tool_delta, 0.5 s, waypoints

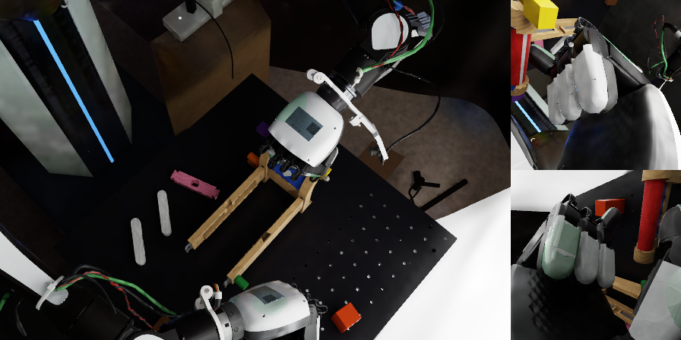R 54 800 69, 23 97 -11, -80 12 -59, 45, tips 38 107 71, 39 38 77, 24 75 5, 40 72 -8, 55 70 -19. L 65 794 381, -27 94 21, -69 -4 -73, 16, tips 18 -93 80, 18 -49 81, 14 -73 18, 31 -73 7, 48 -74 -3. Camera 913, 0 91 41, 100 0 0

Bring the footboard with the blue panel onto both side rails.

R492500532500500500506t500500500i500500500m500500500 L502490505504500499484t500500500i500500500m500500500r500500500
